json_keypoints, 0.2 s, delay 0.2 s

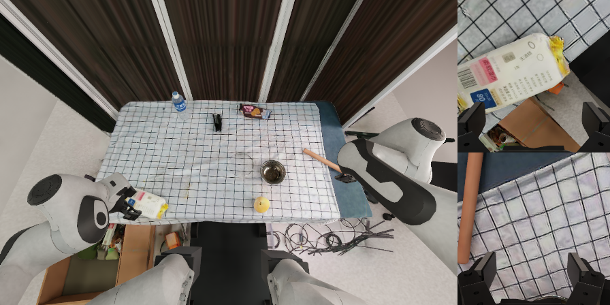R 419 -435 221, 3 0 -100, -94 35 -3, 64. L 255 395 200, 1 -2 -100, -64 -77 0, 85. Camera 192 0 874, 41 3 -91, 4 -100 -2
{"right": {"points": [415.7, -435.4, 341.4, 458.4, -449.3, 222.5, 379.9, -420.4, 220.4]}, "left": {"points": [253.3, 396.5, 319.7, 221.4, 354.1, 199.9, 288.2, 435.1, 199.5]}}

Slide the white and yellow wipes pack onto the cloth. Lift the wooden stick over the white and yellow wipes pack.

{"right": {"points": [479.0, -547.8, 269.9, 515.3, -568.5, 149.8, 442.9, -526.0, 150.0]}, "left": {"points": [216.3, 465.1, 231.9, 200.1, 414.9, 112.0, 232.8, 514.7, 111.8]}}
